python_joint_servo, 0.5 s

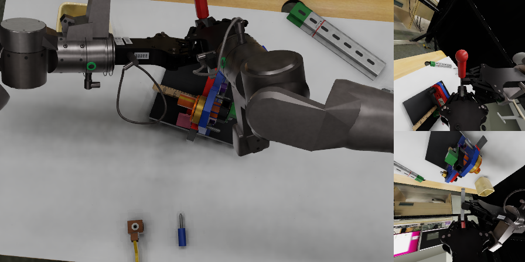R joints 77 33 -94 -106 -62 -22 54, 479 14 253, 58 33 -74, -39 91 11, 10. L joints -33 41 51 -85 -79 35 -31, 451 13 219, 20 -94 -28, -58 -34 74, 8. Camera 149 -7 1087, 20 2 -98, 10 -99 0
right.servo_j([1.343, 0.575, -1.635, -1.847, -1.087, -0.390, 0.939])
right.gripper.move(0.010)
left.servo_j([-0.569, 0.717, 0.893, -1.488, -1.381, 0.611, -0.545])
left.gripper.move(0.008)

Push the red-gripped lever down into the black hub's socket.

right.servo_j([1.343, 0.575, -1.634, -1.847, -1.086, -0.388, 0.941])
right.gripper.move(0.000)
left.servo_j([-0.563, 0.742, 0.888, -1.502, -1.387, 0.612, -0.558])
left.gripper.move(0.019)
